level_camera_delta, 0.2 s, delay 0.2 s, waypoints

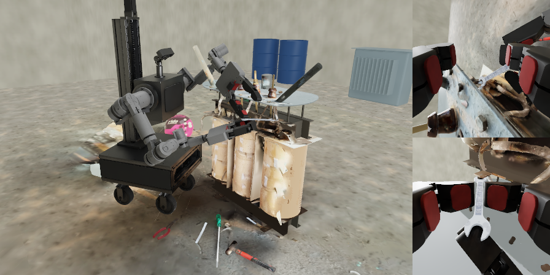R 280 503 1627, 93 -36 -13, 14 1 99, 2. L 235 417 1606, 44 53 -72, -44 83 34, 106. Camera 1199, 0 34 94, 100 0 0

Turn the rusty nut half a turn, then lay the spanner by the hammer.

R501499502500502500498 L499500503500500499500
